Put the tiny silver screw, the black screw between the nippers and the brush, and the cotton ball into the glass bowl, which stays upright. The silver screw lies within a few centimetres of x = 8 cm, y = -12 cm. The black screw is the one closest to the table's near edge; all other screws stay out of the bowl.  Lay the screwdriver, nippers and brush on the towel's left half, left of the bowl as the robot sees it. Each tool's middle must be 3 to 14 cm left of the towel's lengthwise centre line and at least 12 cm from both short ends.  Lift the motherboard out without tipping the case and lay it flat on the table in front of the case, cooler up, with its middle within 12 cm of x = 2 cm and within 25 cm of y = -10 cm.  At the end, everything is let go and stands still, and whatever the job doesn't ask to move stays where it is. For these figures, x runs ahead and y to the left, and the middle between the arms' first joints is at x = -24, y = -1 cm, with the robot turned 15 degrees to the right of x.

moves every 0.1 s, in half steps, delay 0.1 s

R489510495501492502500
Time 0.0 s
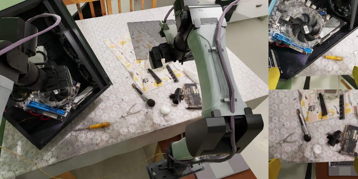C552 R532608364488589543595498530094 L436605334487587548595498530094

R478522491501484502500
R450544478504464507500
R427554470507448512500
R405564465512432517500
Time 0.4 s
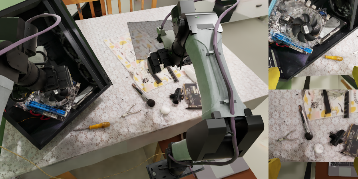C552 R529615362485590540593499537094 L436605334487587548595498530094

R395566467516426520500
R388568469517422523484
R386568469517420525484
R386564471519418525472
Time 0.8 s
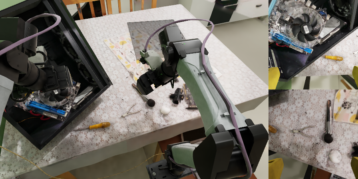C552 R515629354465588532574505567083 L436605334487587548595498530094

R386564469518418527480
R385564466520418527478
R385564466518418529488
R385570465516418528493
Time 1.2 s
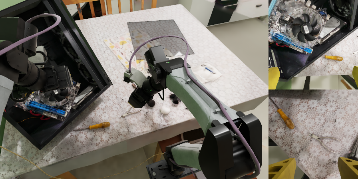C552 R500643348447583518542507590051 L436605334487587548595498530094

R385570465516418528500
R395564465516420528500
R403558467516422528500
R420554475512444526500
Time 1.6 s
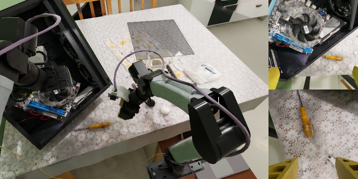C552 R484658343438578497503506600048 L436605334487587548595498530094

R431556478509464521500
R449550480505480515500
R460540488503488513500
R472520495502494511500
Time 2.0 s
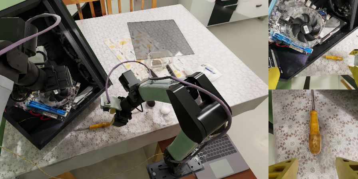C552 R476668340435575488485502599048 L436605334487587548595498530094

R481506495500496510500
R488498491496498507500
R493500488493498504500
R496502483491498504500
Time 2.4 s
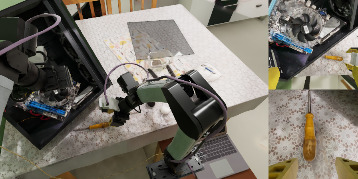C552 R473670341432573491483497599048 L436605334487587548595498530094

R496502481489498502500
R498502483491498502500
R497502487493498503500
R500502492
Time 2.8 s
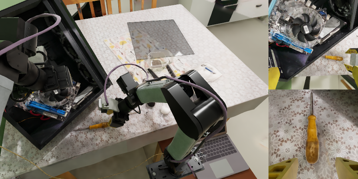C552 R473670340432572489483499599048 L436605334487587548595498530094

R501502496
hold
hold
hold
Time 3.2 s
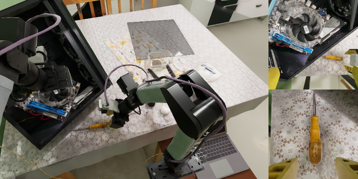C552 R472670339431571487482501598048 L436605334487587548595498530094

R492510498
R483522494500502498500
R477532493
R476532498
R479528509506506499500
R480520514508508500500
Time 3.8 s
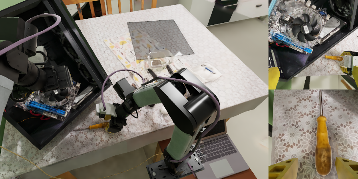C552 R470675336432571484481505598048 L436605334487587548595498530094

R486514515508506500500
R488512516508506500500
R490514516508506500500
R491516512509504498500
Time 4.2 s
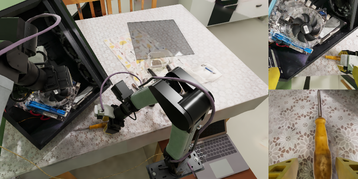C552 R467677336431571485482504598048 L436605334487587548595498530094

R491518510507504497500
R491516512507504497500
R495512513507504497500
R497508512507504497500
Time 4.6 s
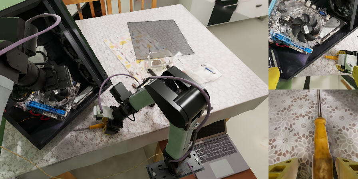C552 R466679336431571485483504598048 L436605334487587548595498530094

R499504512506504499500
R499504512507502497500
R500504510507502497500
R500504510507502497500
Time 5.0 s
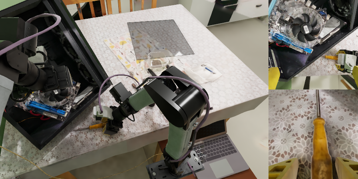C552 R466680336431571485483504598048 L436605334487587548595498530094

R500502510506502499500
R500500508
R501500504
hold
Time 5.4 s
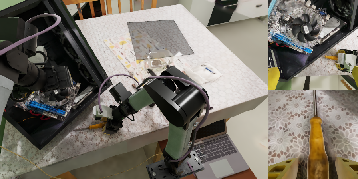C552 R466680337431572488484501599048 L436605334487587548595498530094

hold
hold
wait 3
R500500500500500500495
R498498500500500500495
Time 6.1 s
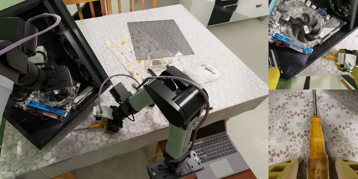C552 R466680337431572488484501599047 L436605334487587548595498530094

R498498500500500500495
R500498500500500500495
R500498500500500500495
R500498500500500500495
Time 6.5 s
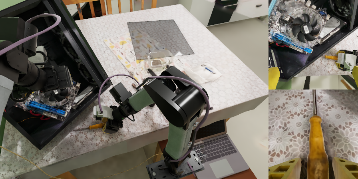C552 R466680337431572488484501599039 L436605334487587548595498530094

R500498500500500500495
R500500500500500500495
R500500500500500500495
R500498502500500500495
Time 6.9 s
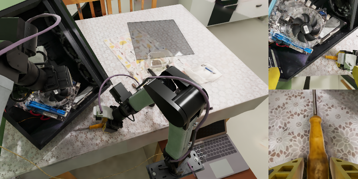C552 R466680337431572488484501599033 L436605334487587548595498530094

R500498500500500500495
R500500500500500500495
R500500500500500500495
R500498500500500500495
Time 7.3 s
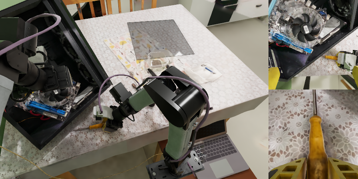C552 R466680337431572488484501599026 L436605334487587548595498530094

R500500500500500500495
R500500500500500500495
R500500500500500500495
R500488500500500500509
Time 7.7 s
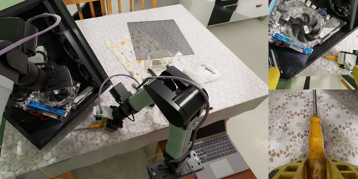C552 R466680337431572488484501599024 L436605334487587548595498530094

R500478500
R504460501
R503440503
R501436506
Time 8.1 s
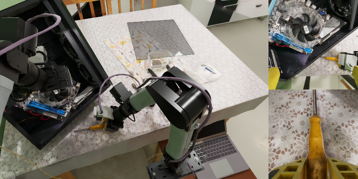C552 R467678336433573487484503599024 L436605334487587548595498530094

R499442506
R501464504
R501480504
R499484506
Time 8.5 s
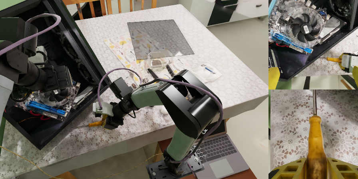C552 R468672336432573487484502599024 L436605334487587548595498530094

R494484509
R491482510505500505500
R491480512505500505500
R491482512505500505500
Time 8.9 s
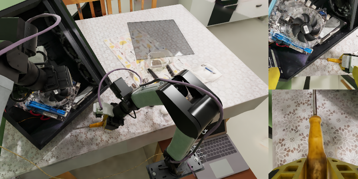C552 R468672335433573487484504599024 L436605334487587548595498530094

R494486509503500505500
R497492503
hold
hold
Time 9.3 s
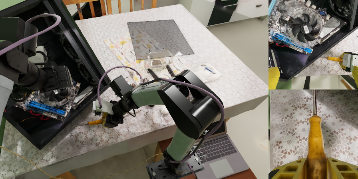C552 R467670337432572488484501599024 L436605334487587548595498530094

hold
R514498503500504502500
R531496507500510502500
R568496518500524500500
R600502520496534499500
R628506530495548497500
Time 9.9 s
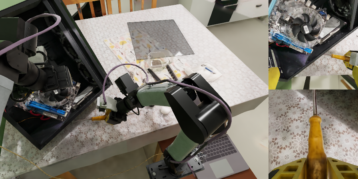C552 R473668341429571496493498600024 L436605334487587548595498530094

R640506541493554496500
R641504554490560498500
R637504563490562498500
R615504577488556499500
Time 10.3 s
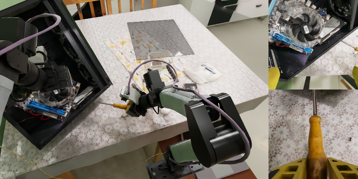C552 R496664353432570522527496596024 L436605334487587548595498530094

R598502589488548499500
R561492617490534500500
R534484642494524501500
R499484650494518501500
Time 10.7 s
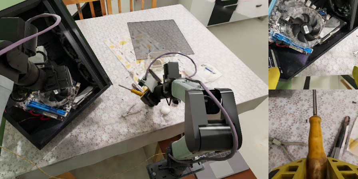C552 R511662370440571537550498586024 L436605334487587548595498530094

R479490649494518501500
R463498647492518498500
R453504647492520498500
R450514650492528498500
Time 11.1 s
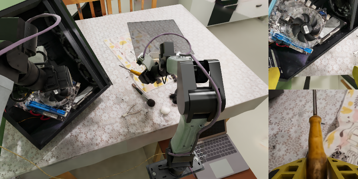C552 R508657395441570541555498583024 L436605334487587548595498530094

R450522649490536498500
R448534648490550498500
R447538652490562498500
R448546650492570498500
